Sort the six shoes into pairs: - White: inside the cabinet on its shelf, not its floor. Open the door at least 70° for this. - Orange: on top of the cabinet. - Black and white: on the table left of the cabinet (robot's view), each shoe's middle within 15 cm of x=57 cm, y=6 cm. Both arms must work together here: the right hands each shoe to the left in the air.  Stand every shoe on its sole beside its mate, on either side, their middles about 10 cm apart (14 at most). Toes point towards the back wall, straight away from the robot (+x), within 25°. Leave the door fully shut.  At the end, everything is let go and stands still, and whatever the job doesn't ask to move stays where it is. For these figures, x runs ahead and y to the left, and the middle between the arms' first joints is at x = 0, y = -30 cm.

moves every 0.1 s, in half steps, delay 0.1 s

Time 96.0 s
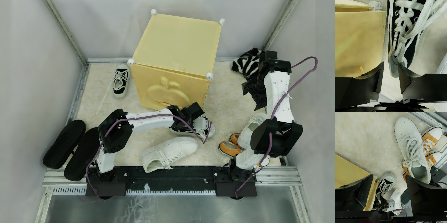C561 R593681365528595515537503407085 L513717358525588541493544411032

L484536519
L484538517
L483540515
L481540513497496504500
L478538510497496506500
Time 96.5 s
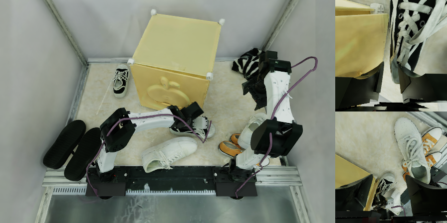C561 R593681365528595515537503407085 L514719361526586543494546411032

L475536505495496505500
L475534503495496507500
L473530501496494507500
L473526501496494507500
L471526500496494507468
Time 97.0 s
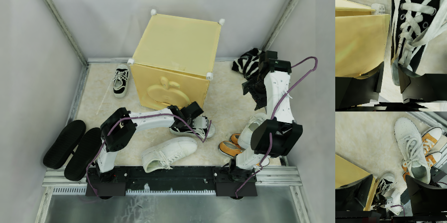C561 R593681365528595515537503407085 L514720361526586543494546411027

L474526499496494507468
L474526499496494507479
L474524499496494507500
L476522499497494506495
L476522497495494505495
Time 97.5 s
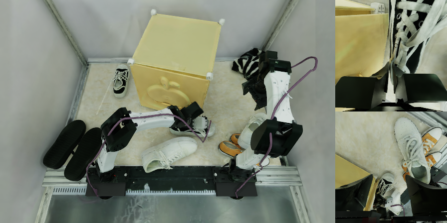C561 R593681365528595515537503407085 L514720362526586543494546412005

L476522497495494505495
L476522497497496506495
L476522497497496506495
L476522497495496507495
L478522498495496507495
L478522498495496507495
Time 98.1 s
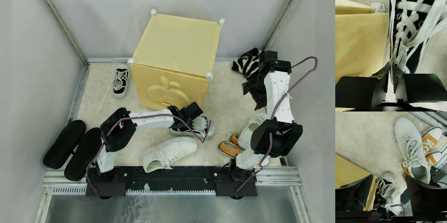C561 R593681365528595515537503407085 L514720362526586544494547412005

L478522498495496507495
L478522498495496507495
L478522498495496507495
L478522498495496507495
L478522498495496507495
L478522498495496507495
L478522498495496507495
L483502493497494506495
L488484487499494504495
L501470484500492502495
L510458480502488500495
L527452477502478500495
L552448474507474497495
L576452478509466496495
L585456480510460492495
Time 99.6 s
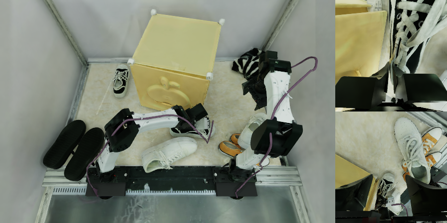C561 R593681365528595515537503407085 L516719357516589544500544410005

L586464486510456490495
L581470491512456490495
L568474497512460490495
L561480500510468490495
L549494501511478488495
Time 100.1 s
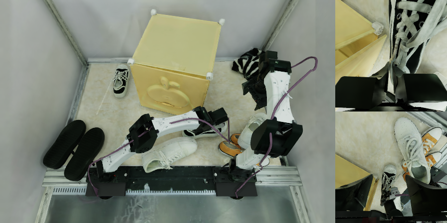C561 R593681365528595515537503407085 L530719355506588548519546413005

L542506502509486485495
L534512503509492485495
L531518506509496485495
L531520506509496485495
L529522506509498487495
